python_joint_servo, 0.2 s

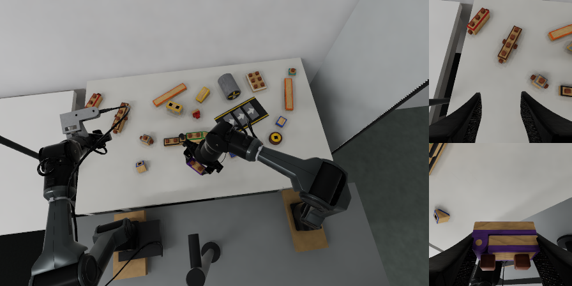R joints 51 100 -82 23 66 82, 183 48 140, -16 37 -92, -66 -73 -18, 63. L joints 8 62 -52 0 49 0, 277 361 222, 54 11 -83, 18 -98 -1, 48. Camera -46 -5 908, 37 -2 -93, -9 -100 -2
right.servo_j([0.887, 1.745, -1.436, 0.400, 1.158, 1.440])
right.gripper.move(0.063)
left.servo_j([0.138, 1.080, -0.914, 0.003, 0.855, -0.004])
left.gripper.move(0.048)

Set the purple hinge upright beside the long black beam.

right.servo_j([0.809, 1.795, -1.389, 0.551, 1.115, 1.419])
right.gripper.move(0.022)
